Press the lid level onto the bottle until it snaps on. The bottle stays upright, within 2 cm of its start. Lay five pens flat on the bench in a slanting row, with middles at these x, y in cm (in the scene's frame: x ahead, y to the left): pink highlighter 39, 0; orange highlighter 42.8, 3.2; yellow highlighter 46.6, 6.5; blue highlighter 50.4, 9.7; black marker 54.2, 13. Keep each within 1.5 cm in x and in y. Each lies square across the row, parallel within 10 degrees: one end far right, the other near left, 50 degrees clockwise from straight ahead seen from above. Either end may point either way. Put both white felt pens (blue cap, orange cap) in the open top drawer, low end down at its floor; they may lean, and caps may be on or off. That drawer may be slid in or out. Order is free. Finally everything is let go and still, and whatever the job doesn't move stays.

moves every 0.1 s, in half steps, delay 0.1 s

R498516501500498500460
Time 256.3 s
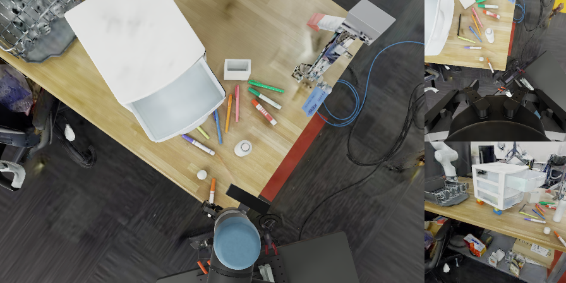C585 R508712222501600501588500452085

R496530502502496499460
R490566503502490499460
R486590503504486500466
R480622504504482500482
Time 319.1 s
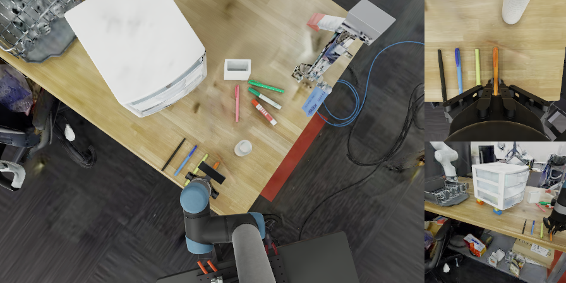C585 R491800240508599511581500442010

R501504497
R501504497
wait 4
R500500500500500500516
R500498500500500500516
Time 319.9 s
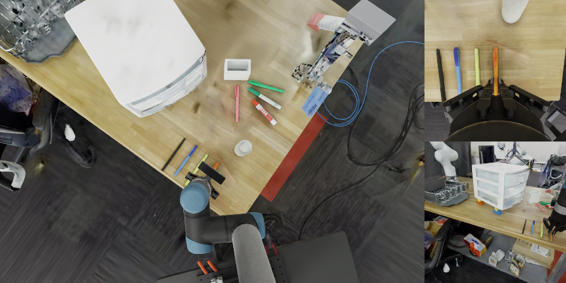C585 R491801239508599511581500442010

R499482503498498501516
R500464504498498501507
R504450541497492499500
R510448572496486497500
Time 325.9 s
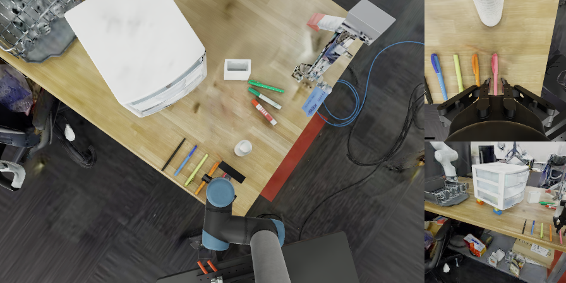C585 R503799236500600500581499442026

R503390489
R507368484503500501540
R508368482503500501540
R506396485503500501540
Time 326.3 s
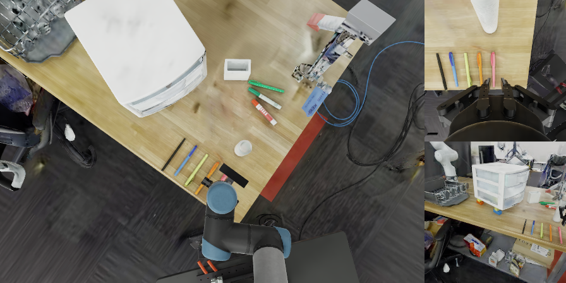C585 R504781233500600499581500442033

R504424491502498499540
R504466498500498500533
R503482501500500500521
R502496504500500500509
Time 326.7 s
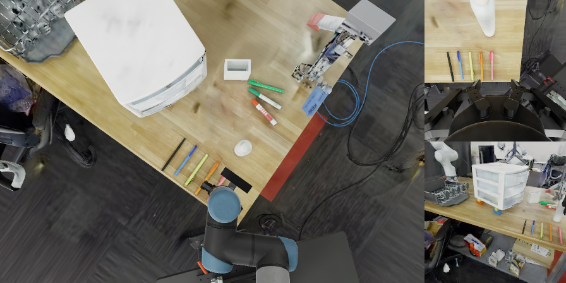C585 R504769231500600500581500442080

R500496504
R500496504
R500496504
hold
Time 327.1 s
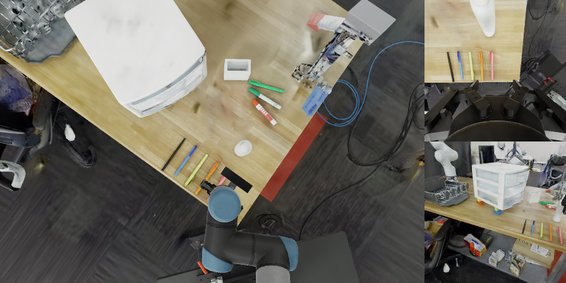C585 R504769231500600500581500442085

hold
hold
hold
hold
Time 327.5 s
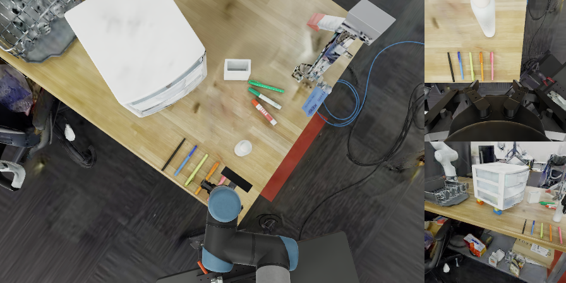C585 R505768231500600500581500442085

hold
hold
hold
hold
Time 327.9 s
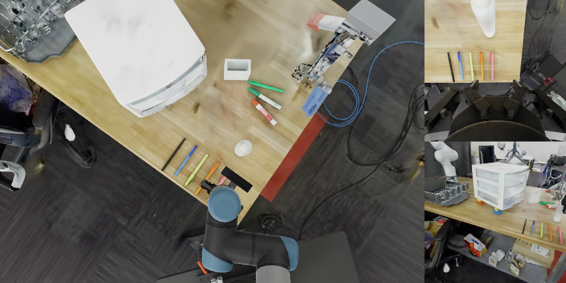C585 R505768231500600500581500442085

hold
hold
hold
hold
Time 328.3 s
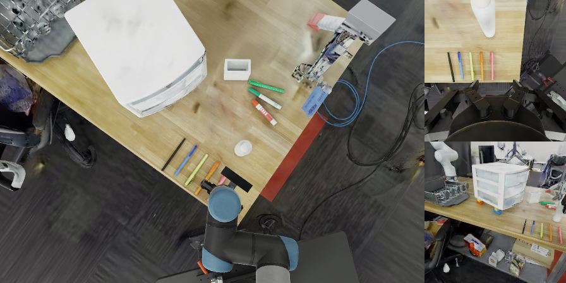C585 R505768231500600500581500442085

done
